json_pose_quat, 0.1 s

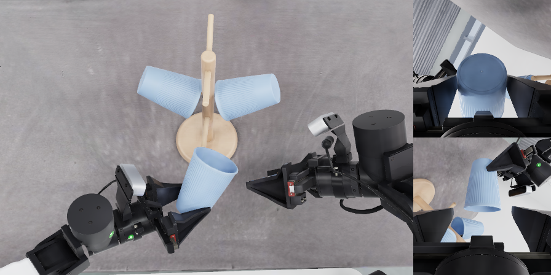R 185 -97 271, 17 85 -49, -42 51 75, 86. L 176 16 194, 37 -91 -20, 77 42 -48, 63. Camera -3 1 850, 41 -1 -91, -3 -100 0
{"right": {"position": [0.185, -0.097, 0.271], "rotation": [0.183, -0.148, 0.851, 0.471], "gripper": 0.086}, "left": {"position": [0.176, 0.016, 0.194], "rotation": [0.417, 0.253, 0.733, -0.473], "gripper": 0.063}}

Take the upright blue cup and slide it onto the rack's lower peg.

{"right": {"position": [0.180, -0.104, 0.274], "rotation": [0.178, -0.149, 0.850, 0.473], "gripper": 0.087}, "left": {"position": [0.176, 0.016, 0.191], "rotation": [0.405, 0.238, 0.741, -0.480], "gripper": 0.022}}
